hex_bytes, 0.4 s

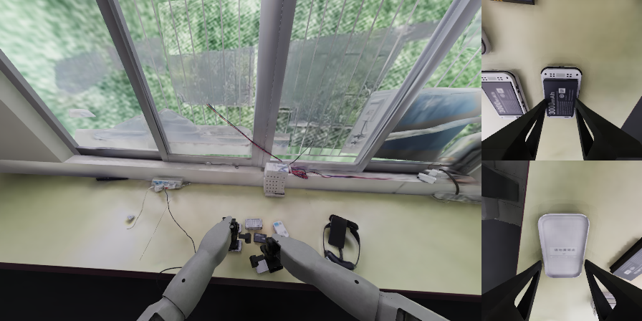R 141 882 268, 0 100 0, -29 0 96, 71. L -55 879 351, 0 100 2, -8 2 -100, 48. Base. Camera 905, 0 64 77, 100 0 0

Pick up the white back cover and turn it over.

8317F97D77FC8117F03378008008008008008008E9800800800
